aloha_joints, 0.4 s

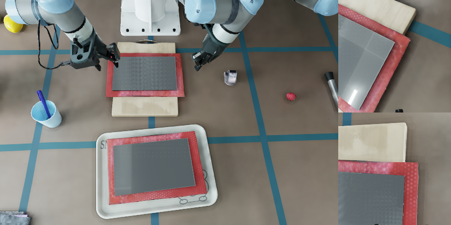R joints 26 -73 110 -70 111 75, 330 -157 73, 0 26 -96, 0 -96 -26, 66. L joints -28 -134 -96 79 -248 256, 346 168 82, 1 -29 -96, -44 86 -26, 1. Camera 850 2 799, -41 7 -91, 6 100 5
[-0.490, -2.333, -1.671, 1.387, -4.320, 4.472, 0.01, 0.453, -1.281, 1.911, -1.220, 1.945, 1.309, 0.75]

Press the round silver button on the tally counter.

[-0.569, -2.254, -1.684, 1.544, -4.309, 3.875, 0.00, 0.454, -1.281, 1.912, -1.219, 1.945, 1.309, 0.75]
